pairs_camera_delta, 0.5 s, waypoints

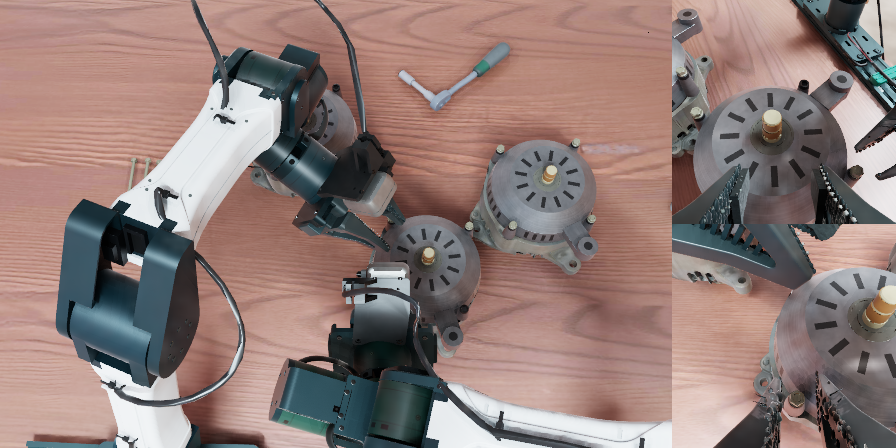R 53 85 780, 7 -55 83, 100 -1 -9, 18. L 56 7 780, 76 58 30, -49 81 -31, 29. Camera 921, -7 -35 -93

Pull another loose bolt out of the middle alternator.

R: grip=+1 | L: position x=+17 y=+1 z=-4 rotation rx=+0.7 ry=+3.2 rz=+0.6 grip=+1
